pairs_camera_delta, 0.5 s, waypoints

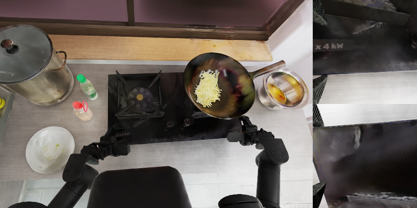R 466 136 1045, 3 -5 100, -6 -100 -5, 95. L -171 169 963, 32 -10 94, 6 99 9, 93. Camera 1076, 8 -34 -94

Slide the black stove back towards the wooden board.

R: position x=-15 y=-18 z=-5 rotation rx=+2.3 ry=-1.9 rz=-0.7 grip=-4 | L: position x=-3 y=-8 z=-2 rotation rx=+0.9 ry=-0.6 rz=-0.4 grip=-2
